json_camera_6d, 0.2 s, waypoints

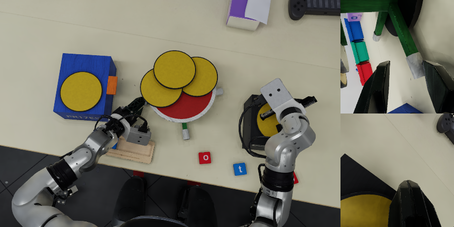R 283 -52 771, 8 -56 83, 75 -51 -42, 0. L -80 -26 839, 55 -56 63, -29 58 76, 37. Camera 846, 0 -24 -97
{"right": {"position": [0.283, -0.052, 0.771], "rotation": [-0.651, -0.656, -0.381, 0.755, -0.508, -0.415], "gripper": 0.000}, "left": {"position": [-0.080, -0.026, 0.839], "rotation": [0.787, 0.597, -0.156, -0.289, 0.579, 0.762], "gripper": 0.037}}

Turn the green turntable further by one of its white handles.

{"right": {"position": [0.283, -0.052, 0.771], "rotation": [-0.651, -0.657, -0.380, 0.755, -0.508, -0.416], "gripper": 0.000}, "left": {"position": [-0.080, -0.030, 0.836], "rotation": [0.789, 0.596, -0.146, -0.287, 0.568, 0.771], "gripper": 0.037}}
